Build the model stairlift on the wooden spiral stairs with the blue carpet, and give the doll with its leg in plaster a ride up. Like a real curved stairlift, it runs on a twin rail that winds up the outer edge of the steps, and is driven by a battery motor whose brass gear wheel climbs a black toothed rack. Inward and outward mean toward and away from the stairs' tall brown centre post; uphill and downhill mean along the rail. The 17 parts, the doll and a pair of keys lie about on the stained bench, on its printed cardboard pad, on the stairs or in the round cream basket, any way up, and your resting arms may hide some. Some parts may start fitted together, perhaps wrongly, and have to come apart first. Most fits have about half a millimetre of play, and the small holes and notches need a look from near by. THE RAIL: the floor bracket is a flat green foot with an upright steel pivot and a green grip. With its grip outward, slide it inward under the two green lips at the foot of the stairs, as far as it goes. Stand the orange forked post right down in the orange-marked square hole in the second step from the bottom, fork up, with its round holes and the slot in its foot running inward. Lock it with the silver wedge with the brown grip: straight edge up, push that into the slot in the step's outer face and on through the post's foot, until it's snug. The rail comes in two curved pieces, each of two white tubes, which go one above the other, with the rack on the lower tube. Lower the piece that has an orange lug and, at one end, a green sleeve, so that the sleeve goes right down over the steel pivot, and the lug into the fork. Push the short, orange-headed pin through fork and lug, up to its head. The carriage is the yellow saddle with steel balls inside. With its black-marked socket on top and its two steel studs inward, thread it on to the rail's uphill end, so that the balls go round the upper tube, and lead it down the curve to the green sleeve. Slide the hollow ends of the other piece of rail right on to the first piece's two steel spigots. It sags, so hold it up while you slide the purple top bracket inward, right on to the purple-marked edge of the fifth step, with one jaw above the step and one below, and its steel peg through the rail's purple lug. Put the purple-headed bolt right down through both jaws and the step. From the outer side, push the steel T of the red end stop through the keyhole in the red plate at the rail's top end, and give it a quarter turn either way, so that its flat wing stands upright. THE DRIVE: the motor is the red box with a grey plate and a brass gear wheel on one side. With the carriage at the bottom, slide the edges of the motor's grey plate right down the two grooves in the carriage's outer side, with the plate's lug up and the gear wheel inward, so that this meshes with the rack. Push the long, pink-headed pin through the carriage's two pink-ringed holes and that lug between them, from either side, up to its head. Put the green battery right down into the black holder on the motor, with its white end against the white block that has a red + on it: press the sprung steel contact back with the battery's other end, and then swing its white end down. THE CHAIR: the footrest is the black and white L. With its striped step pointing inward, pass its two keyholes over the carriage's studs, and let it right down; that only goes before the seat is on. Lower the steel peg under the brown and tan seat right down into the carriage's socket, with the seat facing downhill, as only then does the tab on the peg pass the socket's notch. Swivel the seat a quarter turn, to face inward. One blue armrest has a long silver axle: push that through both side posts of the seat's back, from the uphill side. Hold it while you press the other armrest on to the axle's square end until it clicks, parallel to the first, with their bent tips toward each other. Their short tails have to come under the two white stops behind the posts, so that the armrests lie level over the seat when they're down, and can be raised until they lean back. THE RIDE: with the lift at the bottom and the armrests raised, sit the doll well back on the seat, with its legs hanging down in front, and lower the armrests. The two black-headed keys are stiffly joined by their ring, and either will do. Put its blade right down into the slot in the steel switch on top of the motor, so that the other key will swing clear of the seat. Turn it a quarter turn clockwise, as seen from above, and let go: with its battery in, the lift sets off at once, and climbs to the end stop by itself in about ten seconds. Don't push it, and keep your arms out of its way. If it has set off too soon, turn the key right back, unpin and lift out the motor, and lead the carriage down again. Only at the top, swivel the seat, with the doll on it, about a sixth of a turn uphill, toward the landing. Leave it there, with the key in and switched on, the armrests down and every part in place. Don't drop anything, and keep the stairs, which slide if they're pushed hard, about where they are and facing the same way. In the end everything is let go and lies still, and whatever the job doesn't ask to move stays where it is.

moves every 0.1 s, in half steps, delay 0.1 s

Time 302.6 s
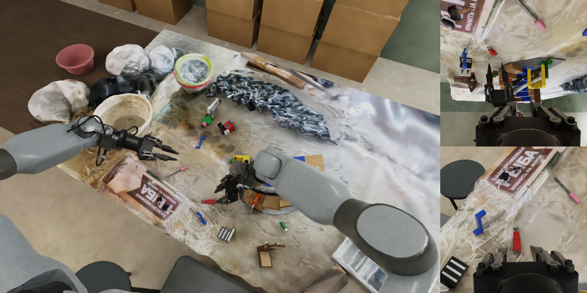C558 R495729337449586498501503600041e575616273 L463694364591539490512498599025e362622306

R479536498e500544506
R475524499
R488512503
R495504504
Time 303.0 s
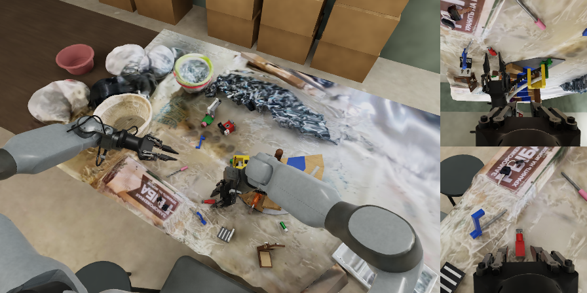C558 R492735336450586498501503600041e575621274 L463694364591539490512498599025e362622306

R497498505
R497498505
R497498503
hold
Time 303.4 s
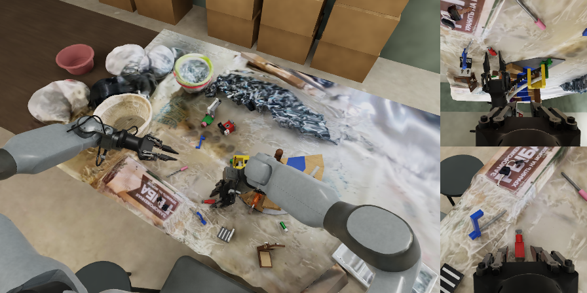C558 R491735336450586498501502600041e574622274 L463694364591539490512498599025e362622306

hold
R500498500500500500460
R500500500500500500460
R500500500500500500470
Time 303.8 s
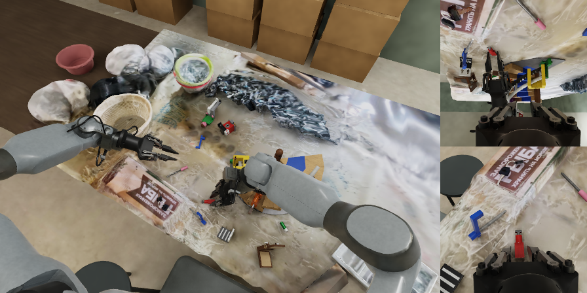C558 R491735336450586498501502600022e574622274 L463694364591539490512498599025e362622306

R500500500500500500486
R500500500500500500486
R500500500500500500486
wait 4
R500480500
R500462500
R502440501
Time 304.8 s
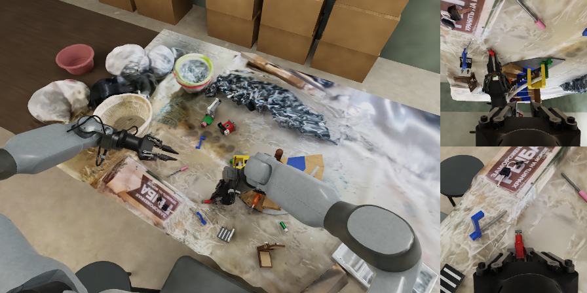C558 R491732336450586498501503600015e575620273 L463694364591539490512498599025e362622306

R509434502500502500490e525478478
R530434502501506502490e540482466
R548438499499510504490
R582434496499516502490
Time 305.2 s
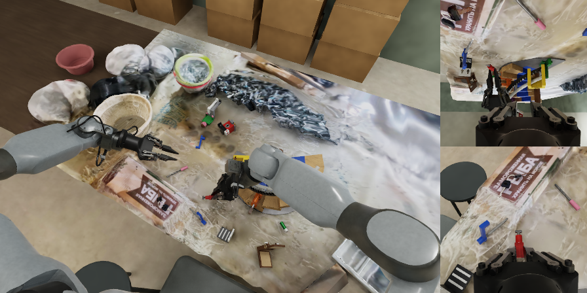C558 R496720335449586499504504600015e581615268 L463694364591539490512498599025e362622306

R599424497499520502490
R610416498499522504490
R609416496499522504490
R610420494501524504490
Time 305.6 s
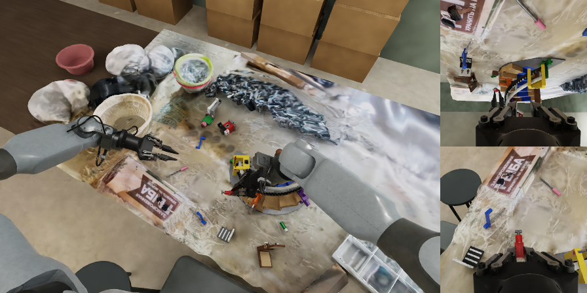C558 R515705334447585504517505598015e592608255 L463694364591539490512498599025e362622306

R612422493501524502490
R616426492501524502490
R617428494501526502490e541490416
R619434493501526502490e537494417
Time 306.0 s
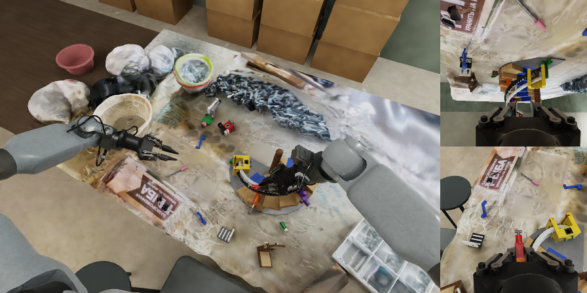C558 R534692333448584512531506595015e599603241 L463694364591539490512498599025e362622306

R615434496503526503490
R620444499502528501490
R624456498502530499490
R619478504501530498490
